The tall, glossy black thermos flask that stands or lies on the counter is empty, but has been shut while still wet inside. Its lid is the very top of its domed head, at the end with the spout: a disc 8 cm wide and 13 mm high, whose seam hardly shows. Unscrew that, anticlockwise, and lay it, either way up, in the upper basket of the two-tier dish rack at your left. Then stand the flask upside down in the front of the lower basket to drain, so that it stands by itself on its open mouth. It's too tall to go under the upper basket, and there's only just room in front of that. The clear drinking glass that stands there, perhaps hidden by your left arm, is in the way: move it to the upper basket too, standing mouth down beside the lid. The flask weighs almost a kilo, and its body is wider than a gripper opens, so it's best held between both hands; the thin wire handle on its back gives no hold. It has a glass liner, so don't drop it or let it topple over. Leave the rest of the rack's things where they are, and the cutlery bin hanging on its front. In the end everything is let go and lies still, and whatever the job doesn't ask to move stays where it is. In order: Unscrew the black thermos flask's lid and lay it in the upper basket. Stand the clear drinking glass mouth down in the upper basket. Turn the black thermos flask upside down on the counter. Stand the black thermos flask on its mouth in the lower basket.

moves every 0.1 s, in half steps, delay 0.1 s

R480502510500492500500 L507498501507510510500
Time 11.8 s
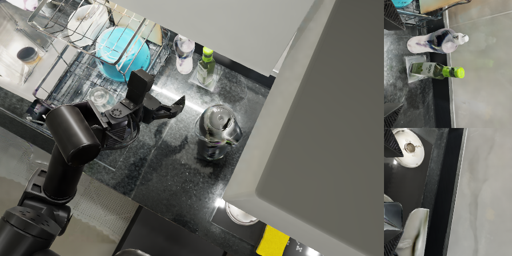C575 R610703267518561577597502476103e551690162 L490699336550558564579500439104e409689247

R461506521500484500500 L516498501513522518500
R451508524500482500500 L520496504517526521500
R453510523501482502500 L516496506516526523500
R452508521501480502500 L518496505514526524500e453444576
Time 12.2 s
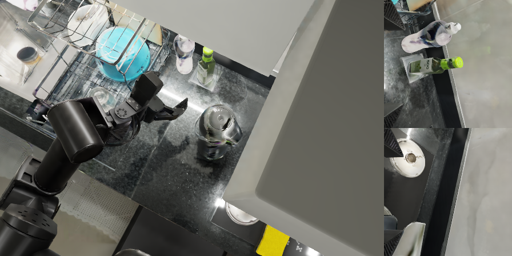C575 R601704272509560579599502487103e551689161 L494699336553559561566516427104e401684255

R454510520498480501500 L519492506514526524500e459438580
R454510520500482500500 L515490508515526526500
R454508520500482500500 L518488505514526524500
R453508518500480500500e518492491 L518488505512526525500
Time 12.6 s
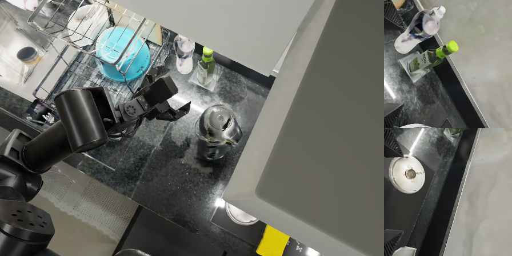C575 R592705276498560580600503501103e553688160 L498698336554563556547533418104e396672270

R456508519500480500500e521490492 L518488505510528526500
R460508518500482500500 L517482507510528524500e500422573
R455508517501482502500 L516480510510526524500
R455506517500482500500 L518478509510526524500
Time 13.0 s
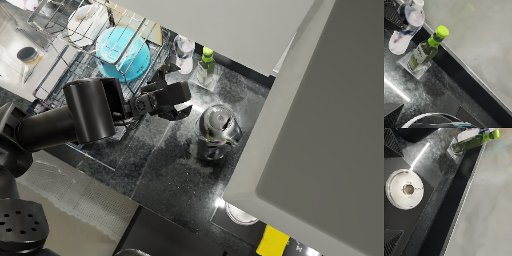C575 R583707280487560579599503514103e556687159 L501698335552570548522543412104e396660283

R457506517500482500500 L521478506508526525500
R457506517502480499500 L520476504505526524500
R457508517502480499500 L520472504503526525500
R456508515501482502500 L520472504501526524500e530414548
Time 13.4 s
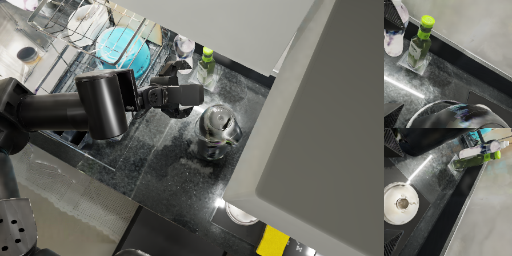C575 R574708283476559577596503528103e558686160 L505696333547580538496545411104e401646293

R456506515501482502500 L521470503500526522500e531414541
R459506516500480500500 L520464504500526522500
R459506516502480499500 L522464500497528521500
R460504513502482499500 L522466496494528519500
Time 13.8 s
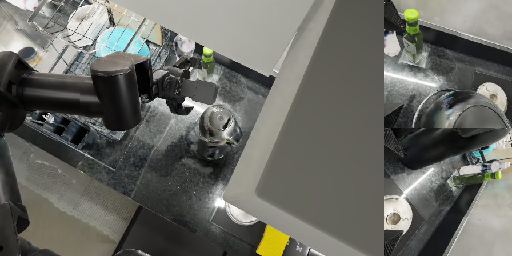C575 R565709287466558574591503540103e561686162 L509692330539588525470538412104e407631300

R457506512500482500500 L520466495491526518500
R458506514500482500500 L518466491488526517500
R460506513502480499500 L519464489487528515500
R459504511502480499500 L516464488483526511500
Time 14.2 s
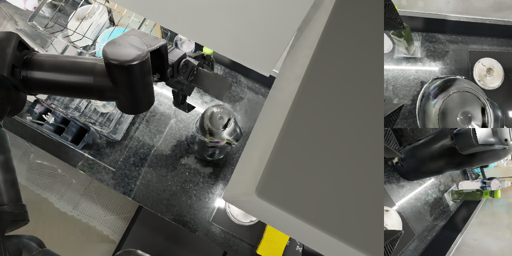C575 R556710289456557569585503552103e563685165 L512687326531595508448524418104e414621303

R461506510500482500500 L515466486482526509500
R459504511503482501500 L513466485478524506500
R461504510503482501500 L513466480477524502500
R460506509500482500500 L510468480477524498500
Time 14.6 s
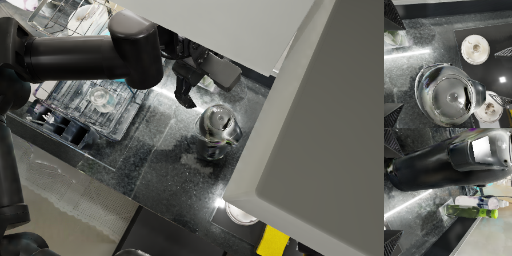C575 R548711291447556564578502563103e565685169 L514681322526596486432508427104e418617304

R461506510502480499500 L511468477476524496500
R462506509502480499500 L508468476475524494500
R464506509502482499500 L509470473474522493500
R466504508502484499500 L507470474474520488500
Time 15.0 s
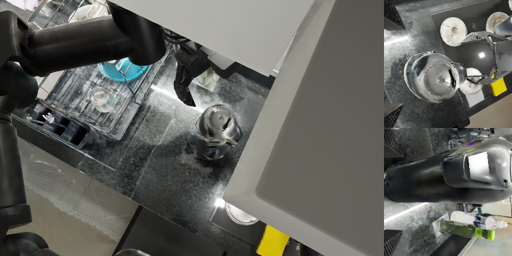C575 R540712293439556556568501573103e566684173 L516674316525590464420498440104e421618304

R470504508502486499500 L506474477478520486500
R480502505500490500500 L503486488485512492500
R484502503500494500500 L503490488488508493500
R487502504502494499500 L504486485489510492500
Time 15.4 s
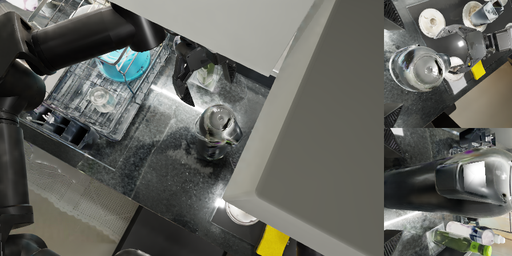C575 R535712294435555552563501578103e567684176 L517669312526583450414497449104e423620304

R486502503502494499500 L501488488489510492500
R490502503500494500500 L501488488489508492500
R492502502 L501494493494504496500e502492499
R493500504 L501494493494504496500e503488501
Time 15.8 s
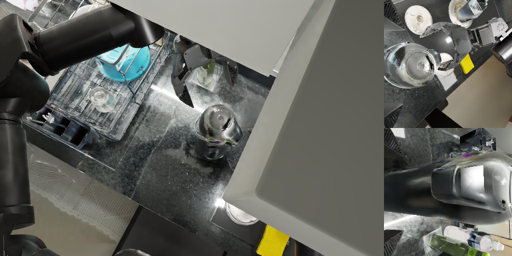C575 R533713294433555550560500580103e567684177 L517667309527578443411498455104e424622304

R487500502500496500500 L501490493495506494500
R487502502502494499500 L501490493494506492500
R492502502 L500494496496504495500
hold
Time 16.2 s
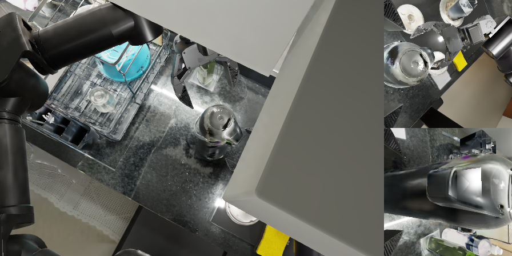C575 R531713295432555549558500581103e566684179 L517666308528574439409500458104e424621304

hold
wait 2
R482514513 L510516484500502500495
R467524523 L519530471500502500495
R469518518 L514528473
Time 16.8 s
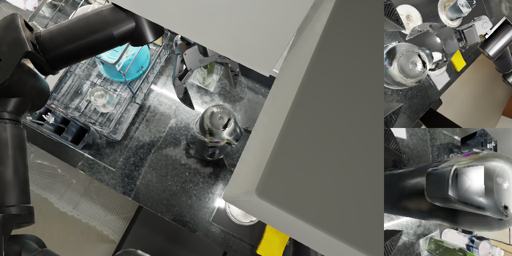C575 R528715297432555548558500582103e565684180 L519668305528574439409501459101e424622304

R478516515 L507524479
R481516516500502500500 L509522482
R478516513 L507522483
R486510509 L505516488
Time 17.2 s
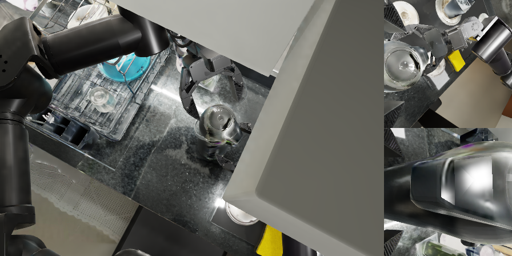C575 R524718300432555549558500581103e562685183 L521672302528574439409501459099e425623304

R490508507 L504514489
R491508509 L503514492
R489508510 L503514492e503492501
R493506508 L503512492e503492501
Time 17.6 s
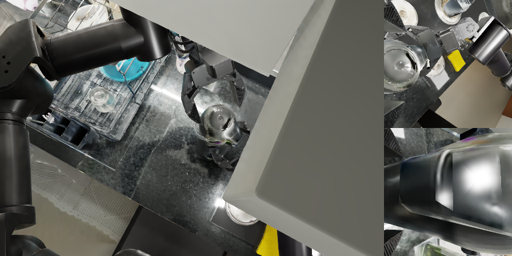C575 R521720301432555549558500581103e561686184 L522674300528574439409500459099e425624304

R492506506 L501508493
R490508507 L503508492
R492508506 L502508495
R495508503497502499460 L499506498501500502460
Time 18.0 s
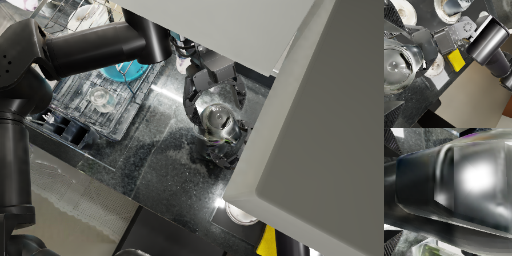C575 R520720303432555549558499581104e560686185 L522675298528574439409501459099e425623304

R497508499497502499460e509496500 L500506500501500502460
R499508498499500498460e508496498 L500504500500500500460
R500508496 L501504502500500500460
R498506496 L501504502500500500460
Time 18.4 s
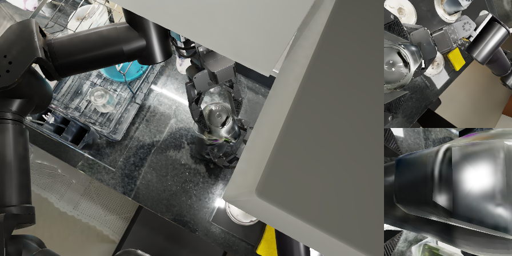C575 R520720303432555549559499581104e561686186 L522675298527574438409500459076e425624304

R498506496 L503504501500500500460
R498506496 L503504501
R498506496 L503504501
R498506496 L503504501
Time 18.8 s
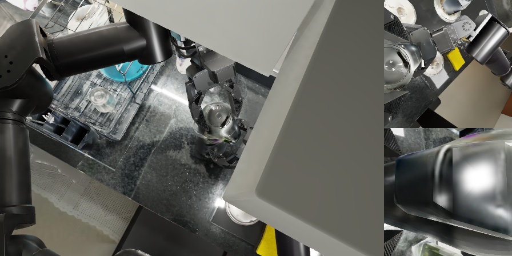C575 R520721303433555549559499581104e561686186 L522675298527574438409500460076e424623304

R498506496 L503504501
R498506496 L501504502
R498506496 L501504502
R498506496 L503504501
R498506496 L503504501
R498506496 L501504502
R498506496 L501504502
R498506496 L503504501
R498506496 L503504501
R498506496 L501504502
R498506496 L503504501502492499490
R498506496 L503504501502484499490
R498506496 L503504501501476502490
R498506496 L504504500501472502490
R498506496 L503504501502466499490
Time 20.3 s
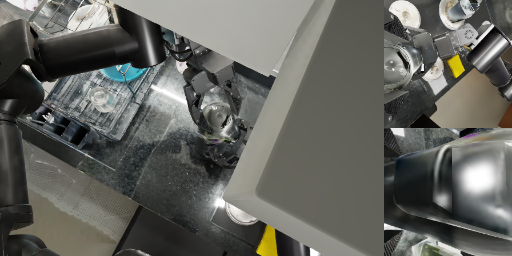C575 R520721303433555549558499581104e561686186 L523675298536574443416500446076e419622304

R498506496 L501504502502464499490
R496506497 L501504502500464500490
R498506496 L501504502501464502490
R498506496 L498504501501464502490
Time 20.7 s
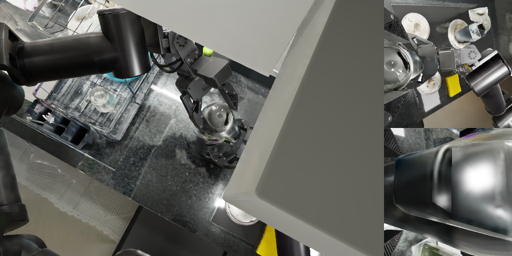C575 R520721303433555549558499581104e561686186 L524675299551574456435500424076e411621302

R498506496 L498504501501466502490
R498506496 L497504499500470500490
R498506496 L497504499500472500490e481514494
R498506496 L497504499499474503490e486514494
